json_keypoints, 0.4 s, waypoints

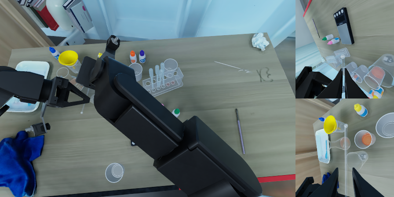R 559 124 164, 34 57 -74, -7 -77 -63, 24. L 496 138 154, 2 -74 -68, 19 67 -72, 3. Camera 356 -42 566, 33 1 -94, 2 -100 0
{"right": {"points": [518.6, 55.4, 252.9, 561.1, 141.3, 177.5, 557.8, 107.1, 149.6]}, "left": {"points": [493.6, 226.1, 235.5, 498.0, 145.5, 146.0, 493.7, 130.2, 162.5]}}

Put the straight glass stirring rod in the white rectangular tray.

{"right": {"points": [513.8, 47.6, 262.9, 556.5, 134.3, 188.1, 553.0, 98.5, 159.0]}, "left": {"points": [496.7, 236.7, 237.4, 501.7, 157.6, 146.7, 498.0, 143.7, 160.9]}}
